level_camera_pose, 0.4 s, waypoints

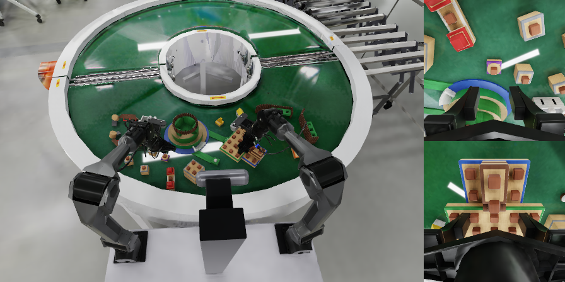R 156 796 534, -18 97 16, -62 2 -78, 77. L -202 818 519, 7 96 26, -96 0 26, 41. Camera 920, 1 82 57, 100 -1 0
R539699384482597516438502422077 L450705380507596526404500526041

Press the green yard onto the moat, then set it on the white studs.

R531706385480597512450501413036
